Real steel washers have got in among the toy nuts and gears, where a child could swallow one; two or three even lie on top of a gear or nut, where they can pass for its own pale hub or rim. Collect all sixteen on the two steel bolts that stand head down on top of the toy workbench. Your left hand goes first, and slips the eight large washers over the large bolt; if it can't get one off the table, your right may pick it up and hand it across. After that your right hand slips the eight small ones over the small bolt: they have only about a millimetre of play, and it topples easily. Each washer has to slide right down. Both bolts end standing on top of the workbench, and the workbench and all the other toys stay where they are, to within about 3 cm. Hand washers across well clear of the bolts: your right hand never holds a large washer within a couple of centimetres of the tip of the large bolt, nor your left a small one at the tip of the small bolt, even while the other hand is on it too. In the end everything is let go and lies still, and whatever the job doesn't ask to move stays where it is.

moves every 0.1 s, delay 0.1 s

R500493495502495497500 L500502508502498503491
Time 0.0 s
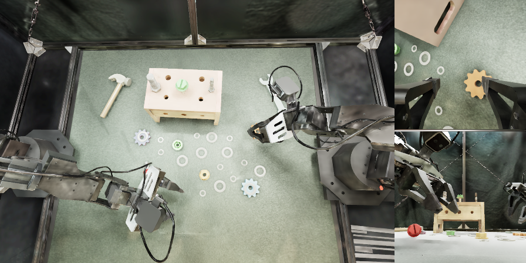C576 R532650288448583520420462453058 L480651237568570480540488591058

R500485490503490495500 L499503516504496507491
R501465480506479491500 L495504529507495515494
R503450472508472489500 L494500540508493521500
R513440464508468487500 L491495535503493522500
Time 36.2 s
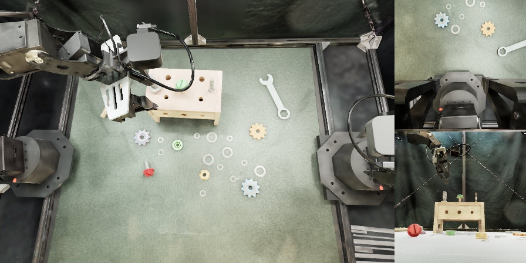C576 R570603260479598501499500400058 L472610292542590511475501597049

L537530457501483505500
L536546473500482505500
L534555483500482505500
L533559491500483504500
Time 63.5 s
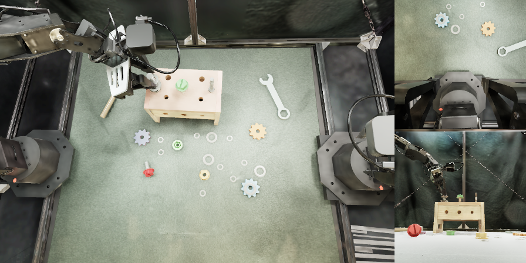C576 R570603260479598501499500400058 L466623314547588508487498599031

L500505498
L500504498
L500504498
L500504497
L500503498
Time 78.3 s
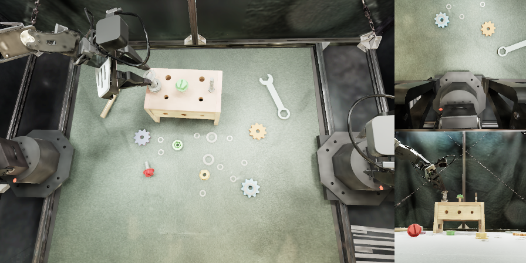C576 R570603260479598501499500400058 L465616314568572510485500599030

L502505498
L502506498500501501490
L502507497501502501490
L501505497
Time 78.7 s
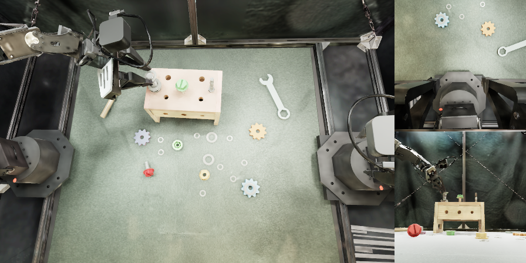C576 R570603260479598501499500400058 L465618315567573511485499599030

L502505497500502504490
L502507496499501507490
L502506497499501508490
L504504497500502507490
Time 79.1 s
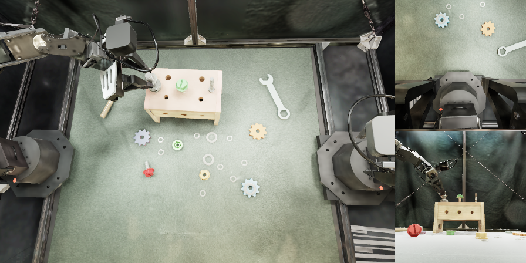C576 R570603260479598501499500400058 L464622314562578509486499599030

L504503499500502507490
L504503499500502507490
L503499499500501505490
L503496499
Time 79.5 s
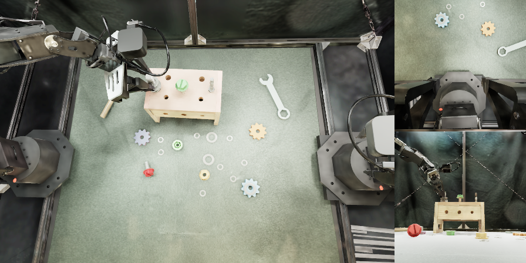C576 R570603260479598501499500400058 L464625314555583508487499599030

L504495499
L504495498
L503494499
L504494499
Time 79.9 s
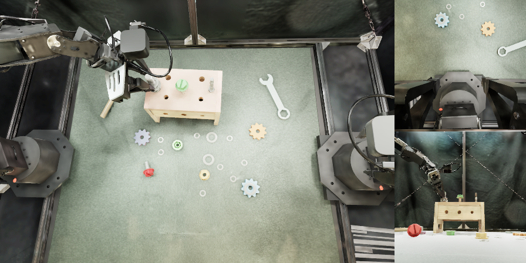C576 R570603260479598501499500400058 L464625314554584508487499599030

L503495499
L502497499
L501498499
hold
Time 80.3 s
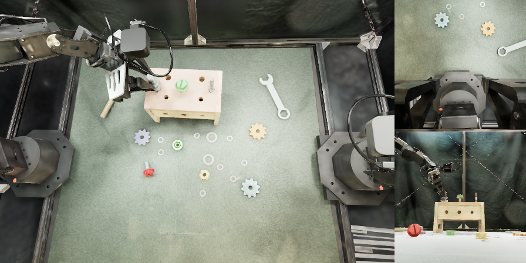C576 R570603260479598501499500400058 L465624314554584508487499599030

L501498500
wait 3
L500500500500500499520
L500499500501500499520
L500499500501500500514
hold
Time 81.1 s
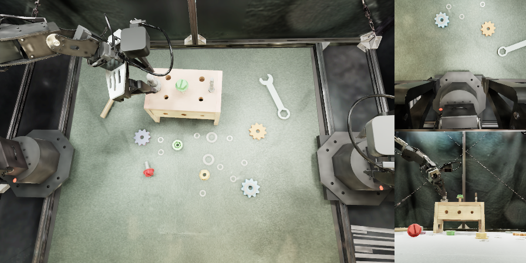C576 R570603260479598501499500400058 L465624314555583508487499599048

hold
hold
hold
L497492498
L495483498
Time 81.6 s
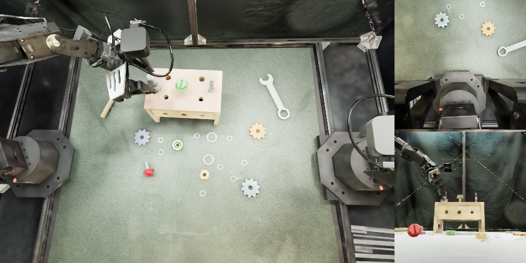C576 R570603260479598501499500400058 L465624314554584508487498599049

L497467489
L501454481
L514463463499485501500
L525477450497470503500
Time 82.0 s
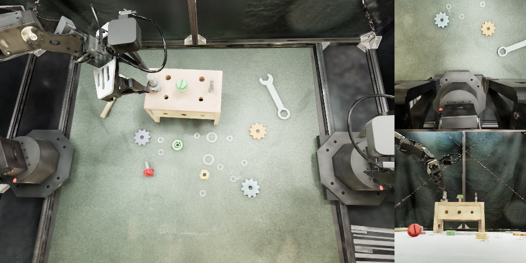C576 R570603260479598501499500400058 L464612308552584511478501598049

L531501450497462505500
L530517460498460507500
L526533478498458508500
L523540488498457508500
